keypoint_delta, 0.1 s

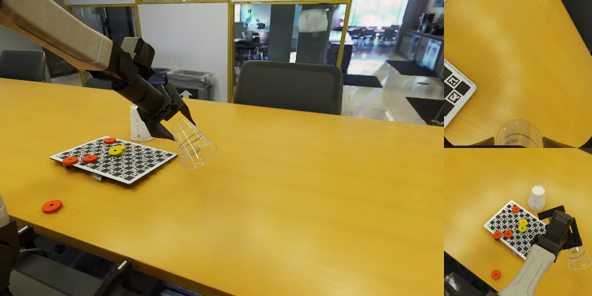R -101 264 630, 44 68 59, 76 -63 15, 61. Camera 377, 0 45 89, 100 0 0

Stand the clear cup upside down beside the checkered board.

R491487571483425579493457528
